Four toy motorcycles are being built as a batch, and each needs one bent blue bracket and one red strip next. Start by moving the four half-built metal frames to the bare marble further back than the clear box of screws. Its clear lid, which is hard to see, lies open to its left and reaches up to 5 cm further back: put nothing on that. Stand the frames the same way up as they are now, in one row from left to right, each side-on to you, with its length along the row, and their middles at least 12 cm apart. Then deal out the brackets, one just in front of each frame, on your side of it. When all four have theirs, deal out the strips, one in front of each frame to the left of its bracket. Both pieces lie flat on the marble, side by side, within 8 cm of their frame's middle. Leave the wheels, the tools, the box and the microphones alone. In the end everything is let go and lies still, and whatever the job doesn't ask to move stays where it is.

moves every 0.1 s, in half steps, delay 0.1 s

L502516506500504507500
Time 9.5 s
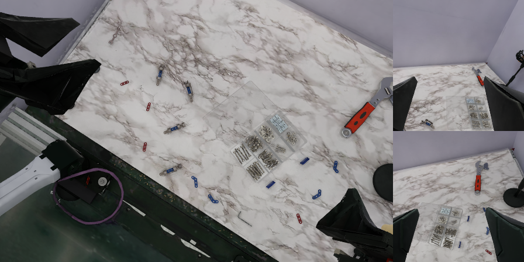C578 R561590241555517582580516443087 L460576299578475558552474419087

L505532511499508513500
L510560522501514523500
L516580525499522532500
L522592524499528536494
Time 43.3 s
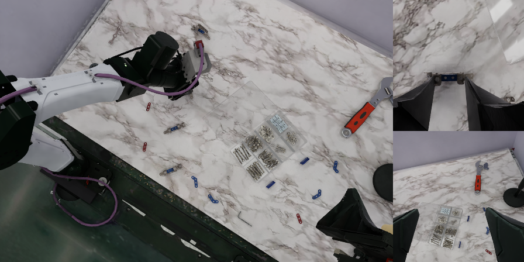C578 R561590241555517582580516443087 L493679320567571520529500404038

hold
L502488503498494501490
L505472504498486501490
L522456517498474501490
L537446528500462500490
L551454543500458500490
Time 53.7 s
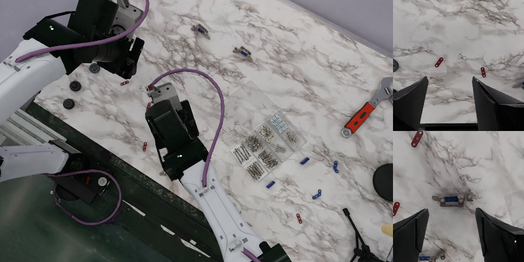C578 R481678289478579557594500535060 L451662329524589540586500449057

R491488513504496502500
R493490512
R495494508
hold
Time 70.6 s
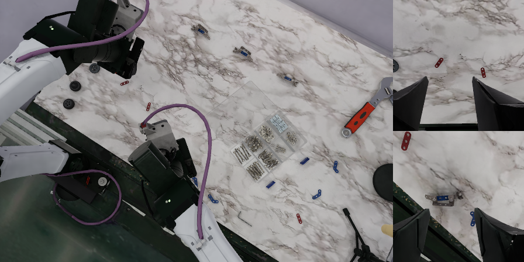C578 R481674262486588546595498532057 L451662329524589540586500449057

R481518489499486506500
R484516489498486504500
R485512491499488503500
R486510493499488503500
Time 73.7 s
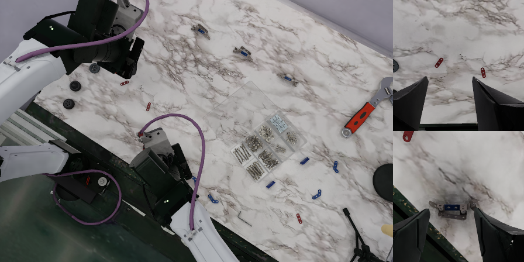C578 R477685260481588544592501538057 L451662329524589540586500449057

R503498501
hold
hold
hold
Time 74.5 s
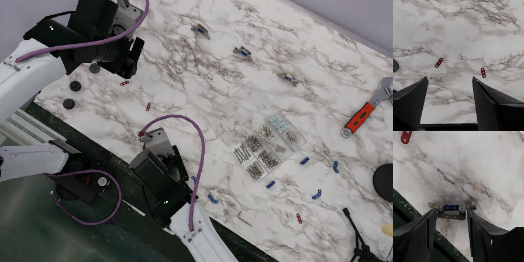C578 R477685260482587545593501536038 L451662329524589540586500449057

R503500501500500500462
R503500501500500500462
R503490501
R502480499
R502470499
R502460499
R502462499
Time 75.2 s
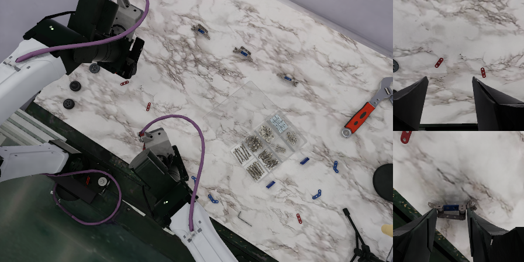C578 R477685260483588545593500536038 L451662329524589540586500449057

R498462504
R492462510
R490460514505500504490
R490460514505500504490
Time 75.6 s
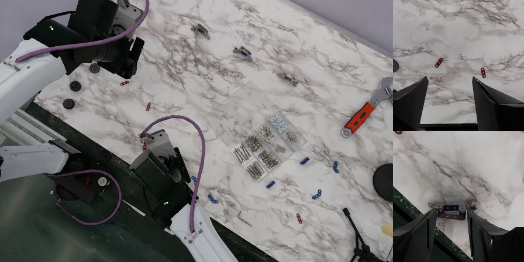C578 R479685258484589543593499536038 L451662329524589540586500449057

R488460515506500506490
R490466514506500506490
R494478509
R499492503
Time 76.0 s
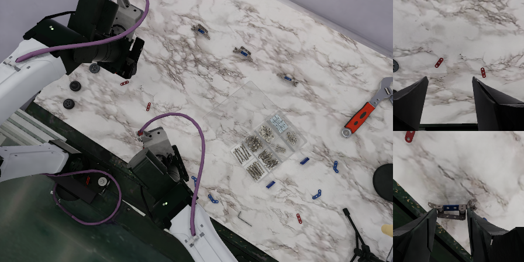C578 R477681259482588545593500536038 L451662329524589540586500449057

hold
R501506497
R499504498
R499504498
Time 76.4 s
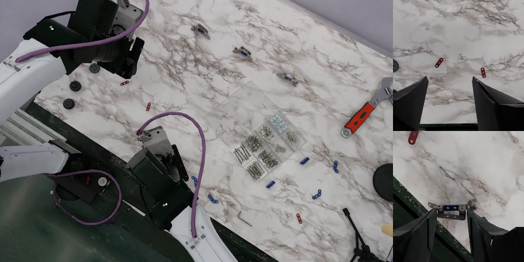C578 R477680260482587545593500536038 L451662329524589540586500449057

R500504500
R500504500
R500504500
R500504500
R500504500
hold
R503488501500504500490
R507470503500508500490
R528454511500516500490
R548440519500522500490
R573446529500526500490
R591456535502526499490
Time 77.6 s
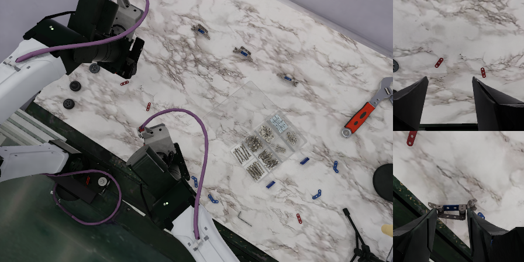C578 R480676261484588545595501532038 L451662329524589540586500449057

R595474534502524499490
R595488530499520498490
R594496525499516498490
R594504521496514498490
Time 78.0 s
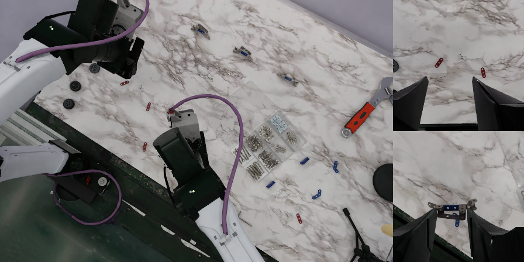C578 R493671268490587549599501517038 L451662329524589540586500449057

R593508516494512499490
R589508517494510499490
R588508515496510500490
R587508513496510500490
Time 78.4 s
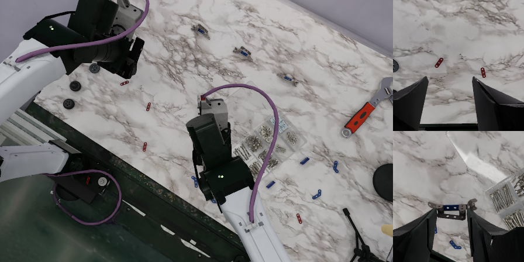C578 R508670274496587549600501507038 L451662329524589540586500449057

R585508514496510500490
R585510517496510500490
R582510521496510500490
R580510525496510500490
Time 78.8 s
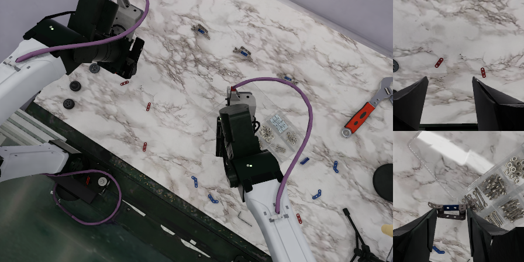C578 R522670278501587549600500497038 L451662329524589540586500449057

R579510530497510502490
R578510533497510502490
R581510534497510502490
R581508534497510502490
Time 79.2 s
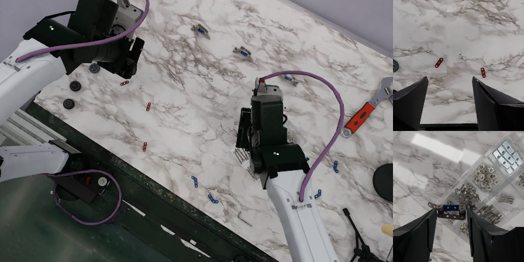C578 R535670283505587549599500488038 L451662329524589540586500449057

R580510532497510502490
R580510529496510500490
R580512529494510502490
R580512529494510502490
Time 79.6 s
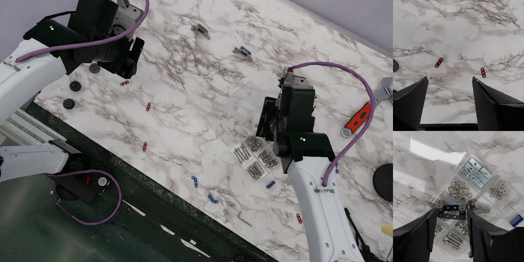C578 R549670289510587548598500479038 L451662329524589540586500449057

R580512529495512503490
R581514527495512503490
R581514527495512503490
R581514527495512503490
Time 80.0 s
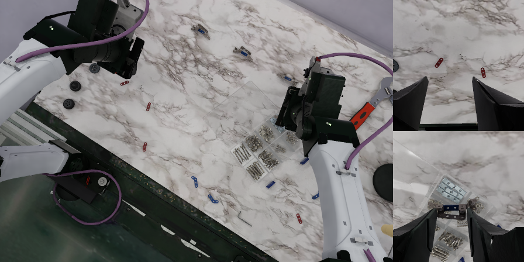C578 R562670294514587547596500470038 L451662329524589540586500449057

R581514527495512503490
R580514525493512504490
R580514525493512504490
R581516522493512504490
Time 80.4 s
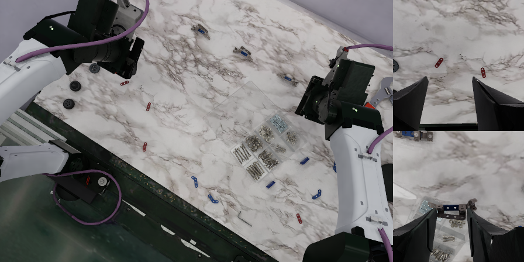C578 R576670300519587546592500462038 L451662329524589540586500449057

R579518520493512504490
R581518519493512504490
R579522520493512504490
R576526518492512505490
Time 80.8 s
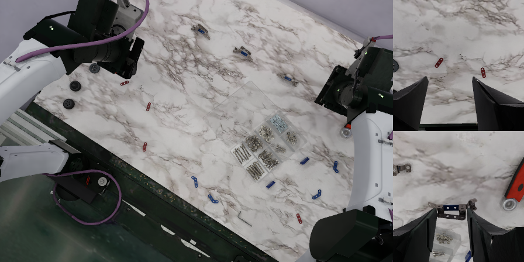C578 R589670306523587545589500454038 L451662329524589540586500449057

R552526507492508505490
R540540500492508505490
R529548493490506506490
R529546501493506504490
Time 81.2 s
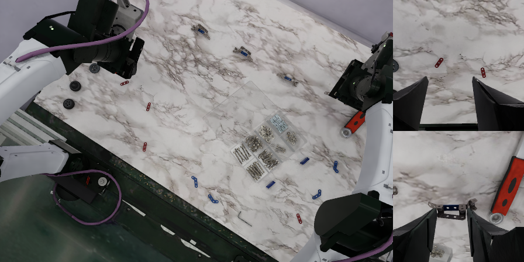C578 R599672309525587542586500450038 L451662329524589540586500449057

R529542501495506503490
R521542496495506503490
R516536495497504502490
R511532498
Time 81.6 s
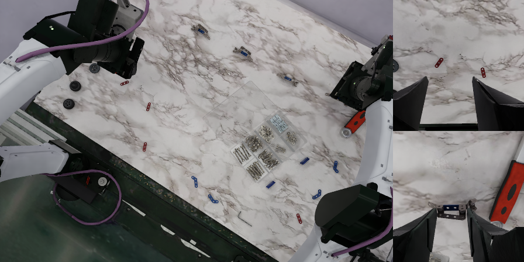C578 R601677310524588540585500448038 L451662329524589540586500449057

R511532498
R511538498
R510544496
R508550495
